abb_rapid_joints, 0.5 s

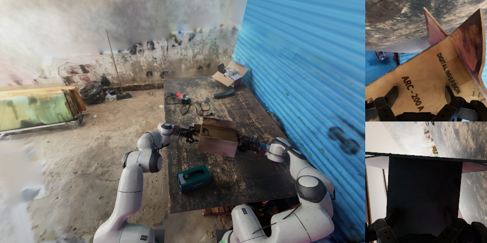R joints 102 -68 -126 -95 35 106 -20, 624 -386 193, 31 95 -1, -27 8 -96, 88. L joints -3 59 -10 -67 -75 99 -46, 684 -111 194, -17 -97 -16, 97 -20 16, 88. Camera -72 8 1149, 70 2 -72, 1 -100 -2
T_ROB_R: MoveAbsJ [102.3,-67.6,-125.6,-94.6,35.3,105.7,-19.5], vmax, fine, tool0;
T_ROB_R: g_MoveTo 87.8;
T_ROB_L: MoveAbsJ [-3.2,59.4,-10.4,-66.9,-74.6,98.7,-46.1], vmax, fine, tool0;
T_ROB_L: g_MoveTo 87.5;

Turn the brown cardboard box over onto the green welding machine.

T_ROB_R: MoveAbsJ [104.6,-59.5,-125.3,-98.1,37.1,107.6,7.3], vmax, fine, tool0;
T_ROB_L: MoveAbsJ [-7.9,55.7,-7.3,-65.7,-68.7,97.8,-77.9], vmax, fine, tool0;
T_ROB_L: g_MoveTo 87.7;
